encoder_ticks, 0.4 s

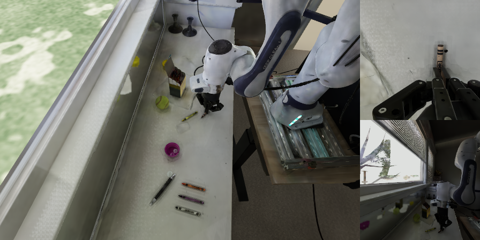R joints -25 6 18 -161 -11 167 -43, 364 -27 13, 0 0 -100, -74 68 0, 7. Camera 517 452 721, -3 -52 -85, -100 6 0
1765,2121,2253,213,1928,3953,1555,7

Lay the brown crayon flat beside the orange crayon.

1762,2029,2288,199,2060,3881,1458,0
